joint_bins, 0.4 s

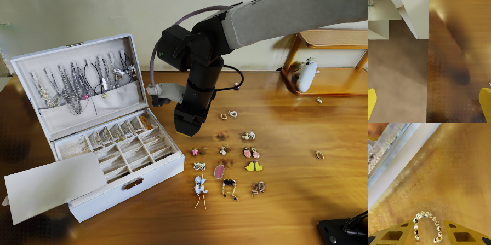R joints 48 118 87 -51 -5 -20, 264 -74 40, 2 17 -98, 93 -36 -4, 23. L joints 13 77 98 -84 7 12, 270 445 304, 46 -1 -89, 0 -100 1, 94. Camera -119 -15 453, 69 -10 -71, -9 -99 4

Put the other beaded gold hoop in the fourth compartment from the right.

130 122 123 130 147 181 0 128 128 128 128 128 128 255
